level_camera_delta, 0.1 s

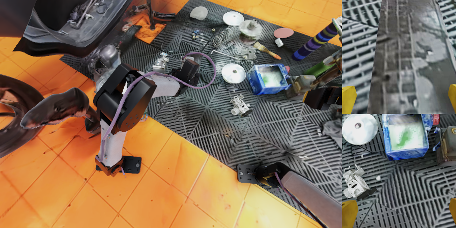R 474 339 162, 1 80 60, 100 1 -4, 93. L 68 550 411, 19 62 76, 98 -3 -22, 93. Camera 574, -3 95 30, 100 3 0

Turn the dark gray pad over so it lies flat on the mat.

R500500500500500500501 L501514501501501500501
